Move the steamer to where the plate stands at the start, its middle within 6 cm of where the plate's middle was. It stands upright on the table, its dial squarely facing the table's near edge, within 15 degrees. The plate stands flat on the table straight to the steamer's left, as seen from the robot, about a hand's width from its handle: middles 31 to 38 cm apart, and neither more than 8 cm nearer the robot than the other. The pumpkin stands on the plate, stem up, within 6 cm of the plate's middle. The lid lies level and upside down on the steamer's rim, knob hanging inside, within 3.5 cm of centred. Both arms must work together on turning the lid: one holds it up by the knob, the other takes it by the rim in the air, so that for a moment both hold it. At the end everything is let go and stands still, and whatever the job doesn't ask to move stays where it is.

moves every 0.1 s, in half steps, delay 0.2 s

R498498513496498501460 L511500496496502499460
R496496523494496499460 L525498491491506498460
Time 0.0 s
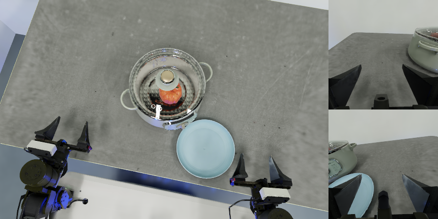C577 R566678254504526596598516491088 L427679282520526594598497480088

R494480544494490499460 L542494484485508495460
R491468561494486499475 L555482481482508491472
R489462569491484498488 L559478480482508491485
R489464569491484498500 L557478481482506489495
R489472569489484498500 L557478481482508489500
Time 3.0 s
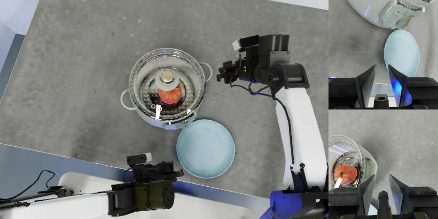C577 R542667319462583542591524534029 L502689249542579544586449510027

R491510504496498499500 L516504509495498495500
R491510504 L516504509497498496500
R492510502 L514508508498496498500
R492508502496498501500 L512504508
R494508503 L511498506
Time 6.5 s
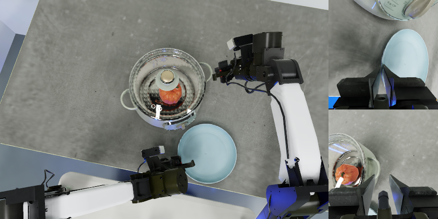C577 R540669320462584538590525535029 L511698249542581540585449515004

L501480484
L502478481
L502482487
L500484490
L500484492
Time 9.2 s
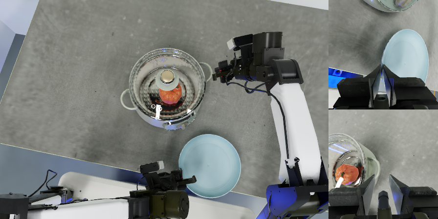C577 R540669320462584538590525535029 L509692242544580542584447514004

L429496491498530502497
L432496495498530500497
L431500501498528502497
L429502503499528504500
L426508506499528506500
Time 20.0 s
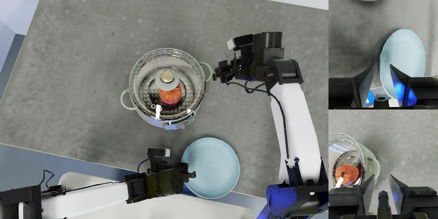C577 R540669320462584538590525535029 L514700246553580529584447491034

hold
hold
hold
hold
L498504500500498500467
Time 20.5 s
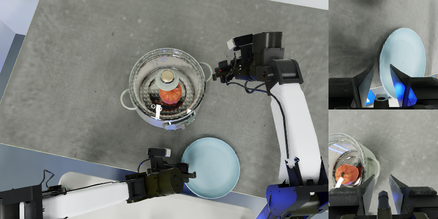C577 R540669320462584538590525535029 L514701246553580528584447490034

L496508501500498500467
L496506501500498500481
hold
hold
hold
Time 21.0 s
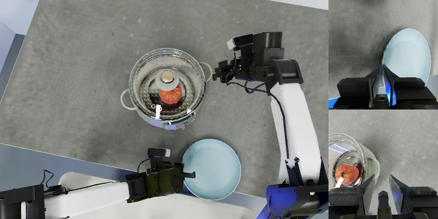C577 R540669320462584538590525535029 L513702246553580528585448490004

hold
hold
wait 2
L498488500
L496478501
L480482500
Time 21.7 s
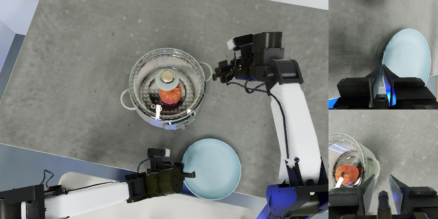C577 R540669320462584538590525535029 L513701246553580528585447491004

L465488499500502500497
L450496495
L444500495498504502497
L444500493498506502497
L442500495498506502497
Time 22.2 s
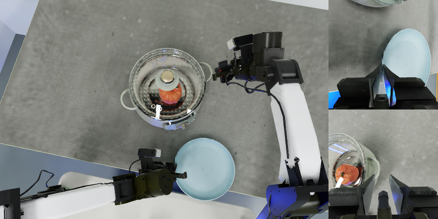C577 R540669320462584538590525535029 L503698246553580528584447491004

L442500495498508502497
L442500497500508502497
L445502500500510500497
L445502502498510500497
L448500504498512502497
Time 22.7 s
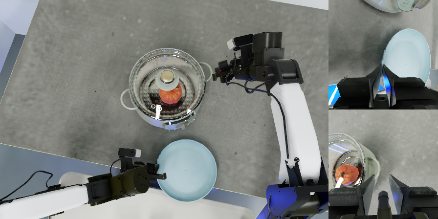C577 R540669320462584538590525535029 L490698246554580527584447488004

L450500506498514502497
L450502506498514502497
L450502506498514500497
L451502507500516500497
L451502509500516500497
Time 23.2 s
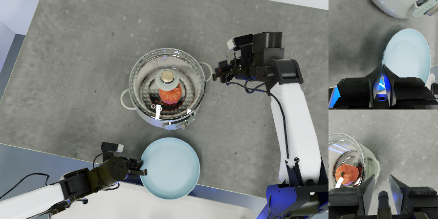C577 R540669320462584538590525535029 L477698249555580523583447484004

L453500509498518500497
L452500507498518500497
L454500505498520500497
L454500505498518500497
L456500506498518498497
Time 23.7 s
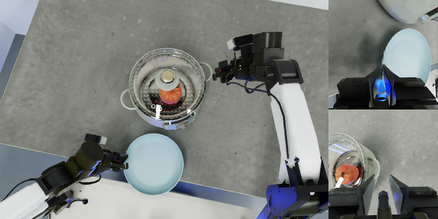C577 R540669320462584538590525535029 L464698254556580520582448478004

L459496510499518496497
L464492513501518496497
L466490515501516496497
L463492519499514494497
L462490524499514494497
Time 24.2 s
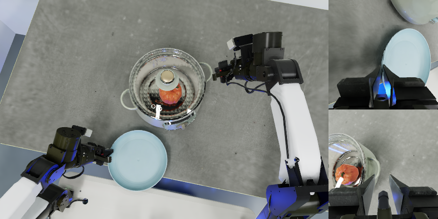C577 R540669320462584538590525535029 L452699259555582516582450473004

L465488527500514492497
L465488529502512491497
L466490533502510491497
L468488537502508491497
L471488538502504491497
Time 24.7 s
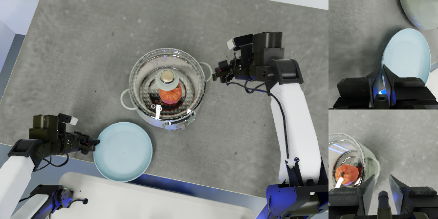C577 R540669320462584538590525535029 L440699268555582513582450471004

L471488538500504492497
L471488540500502490497
L475488537500502490497
L490488522500502490497
L495490517502502489497
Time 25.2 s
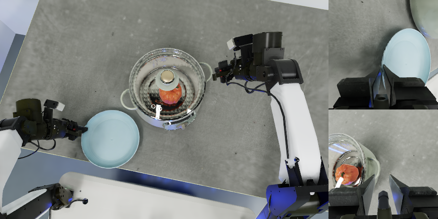C577 R540669320462584538590525535029 L429699279555583513582450472004

L495492517500502490497
L499492515500502490497
L502496512500502490497
L502498510500502490497
L504498509500500490497
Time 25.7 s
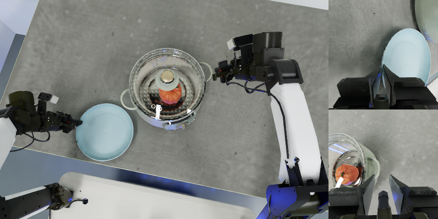C577 R540669320462584538590525535029 L425700283555583513582450471004

L507494507502500489497
L507494507502502489497
L508496509500502490497
L508498511500502490497
L507496507500500492497
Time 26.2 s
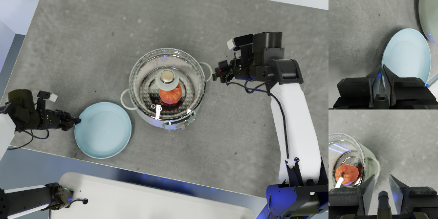C577 R540669320462584538590525535029 L424702285555582513582450471004

L507496503501500494525
L508498498501500494525
L507498497501500494517
L507498495498500492500
L509496496498500492500
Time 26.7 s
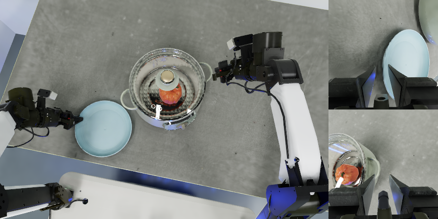C577 R540669320462584538590525535029 L424702286556582514581450471028

L509494496498502492500
L509494496498502492500
L509494496498502492500
L508494498
L504496499
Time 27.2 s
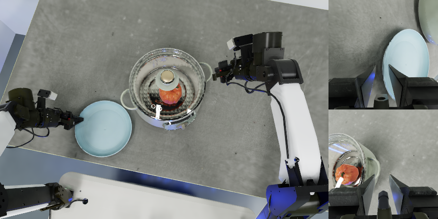C577 R540669320462584538590525535029 L424702286558581514580448471028

hold
hold
hold
L487482496
L474464493
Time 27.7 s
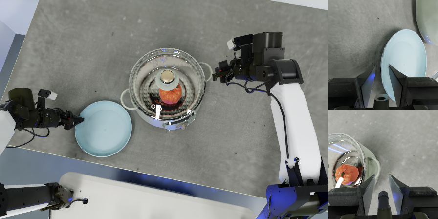C577 R540669320462584538590525535029 L425702286559580514579447470028

L486438490501490504500
L506424489500482508500
L532438496496474511500
L549460501494470511500
L556472505494466511500
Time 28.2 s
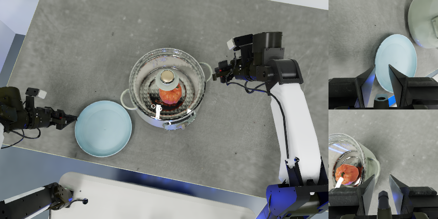C577 R540669320462584538590525535029 L426687285553582521584451478028

L555472510496464513500
L553472512496462513500
L551470513498460513500
L550466515500460512500
L550464519502460512500
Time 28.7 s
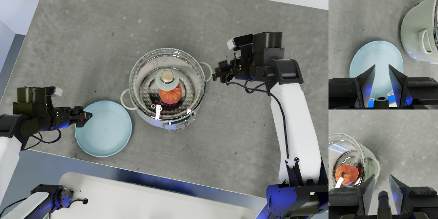C577 R540669320462584538590525535029 L440680285541587527591458496028

L550464519502460512500
L546466518502462512500
L525478514502472510500
L518482511502474510500
L522482510502476510500
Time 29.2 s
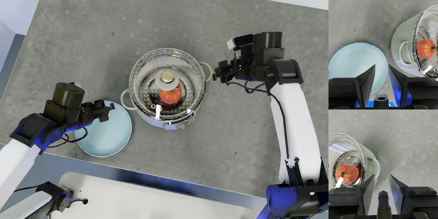C577 R540669320462584538590525535029 L454673288526590535592466518028

L525480512503478507500
L514484510503480507500
L510486508503484506500
L506486509503486506500
L506488509505486505500
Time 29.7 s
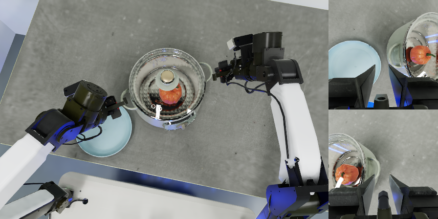C577 R540669320462584538590525535029 L460669288519591537591470528028

L506490509505488505500
L506490509505488505500
L504490509503488506500
L502490510503490506500
L496494509505492505500
